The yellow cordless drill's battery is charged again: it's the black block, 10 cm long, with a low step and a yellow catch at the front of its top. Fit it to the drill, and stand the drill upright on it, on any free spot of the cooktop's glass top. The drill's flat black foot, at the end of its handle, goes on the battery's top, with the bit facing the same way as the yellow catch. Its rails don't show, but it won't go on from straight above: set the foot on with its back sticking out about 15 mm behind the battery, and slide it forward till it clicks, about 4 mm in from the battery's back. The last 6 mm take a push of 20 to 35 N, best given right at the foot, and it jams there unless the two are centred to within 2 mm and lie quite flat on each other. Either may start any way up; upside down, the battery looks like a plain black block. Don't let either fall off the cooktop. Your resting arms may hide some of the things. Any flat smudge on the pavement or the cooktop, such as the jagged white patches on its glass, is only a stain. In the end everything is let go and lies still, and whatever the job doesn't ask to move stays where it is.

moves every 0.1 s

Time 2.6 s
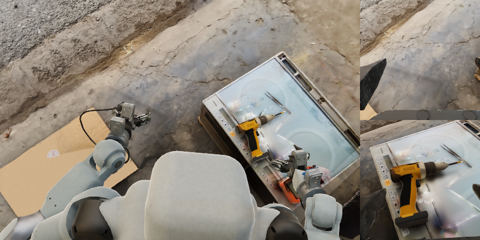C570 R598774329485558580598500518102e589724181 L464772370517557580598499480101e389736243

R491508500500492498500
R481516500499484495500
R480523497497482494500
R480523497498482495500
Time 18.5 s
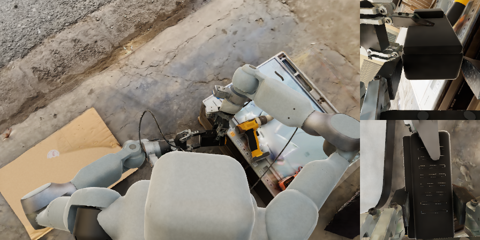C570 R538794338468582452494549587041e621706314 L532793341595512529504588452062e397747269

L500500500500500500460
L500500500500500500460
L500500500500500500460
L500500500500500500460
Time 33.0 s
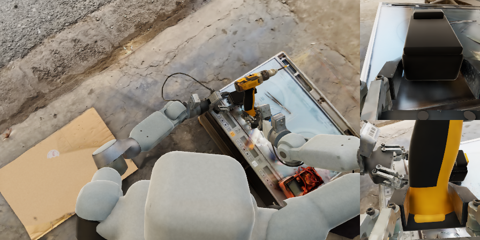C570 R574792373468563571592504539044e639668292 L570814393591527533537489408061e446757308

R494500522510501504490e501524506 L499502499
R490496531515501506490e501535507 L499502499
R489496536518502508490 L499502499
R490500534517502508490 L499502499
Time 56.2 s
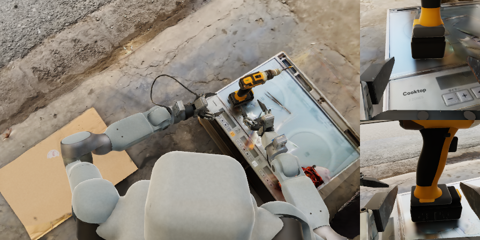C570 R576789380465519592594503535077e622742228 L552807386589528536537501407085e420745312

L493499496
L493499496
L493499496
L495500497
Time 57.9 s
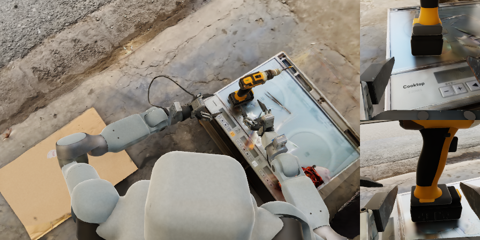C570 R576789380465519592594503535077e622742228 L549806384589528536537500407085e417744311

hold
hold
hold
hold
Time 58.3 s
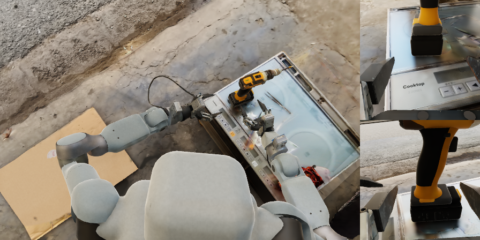C570 R576789380465519592594503535077e622742228 L549806384589528536537500407085e417744311

done
